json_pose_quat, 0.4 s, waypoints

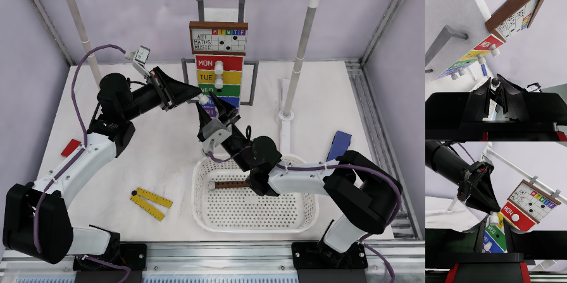R 316 29 315, 66 63 41, 32 -73 60, 40. L 340 58 331, 55 -84 2, -47 -28 84, 20. Camera -175 0 944, 51 2 -86, 0 -100 -2
{"right": {"position": [0.316, 0.029, 0.315], "rotation": [0.019, -0.400, -0.366, -0.840], "gripper": 0.040}, "left": {"position": [0.340, 0.058, 0.331], "rotation": [0.599, 0.698, 0.000, 0.392], "gripper": 0.020}}

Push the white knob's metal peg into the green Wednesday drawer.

{"right": {"position": [0.320, 0.033, 0.315], "rotation": [0.020, -0.403, -0.371, -0.836]}, "left": {"rotation": [0.599, 0.699, 0.000, 0.392], "gripper": 0.000}}
